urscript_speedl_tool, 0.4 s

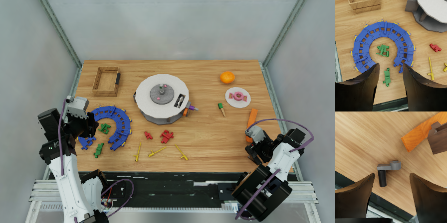R 388 888 296, -24 86 45, 74 -13 66, 67. L -325 725 372, 20 54 81, 97 1 -25, 43. Camera 941, -2 86 50, 100 2 0

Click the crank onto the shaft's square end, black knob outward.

speedl(in_tool([-0.006, -0.001, 0.028, 0.00, 0.00, 0.00]), a=5) # right
rq_move(59) # right
speedl(in_tool([0.000, 0.000, 0.000, 0.00, 0.00, 0.00]), a=5) # left
rq_move(127) # left
